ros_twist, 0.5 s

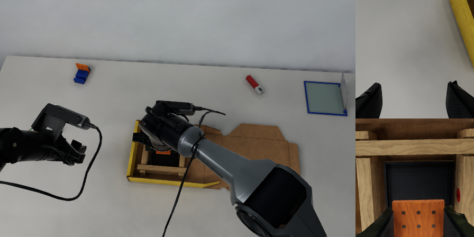R 311 25 79, 17 1 -99, -1 -100 -1, 37. L 262 236 161, 37 -18 -91, -35 -94 5, 52. Camera 14 -31 821, 45 3 -89, 6 -100 0

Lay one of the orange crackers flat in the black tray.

right_twist: {linear: {x: 0.001, y: 0.000, z: -0.004}, angular: {x: 0.00, y: 0.00, z: 0.00}}
right_gripper: {position: 0.033}
left_twist: {linear: {x: 0.000, y: 0.000, z: 0.000}, angular: {x: 0.00, y: 0.00, z: 0.00}}
left_gripper: {position: 0.052}
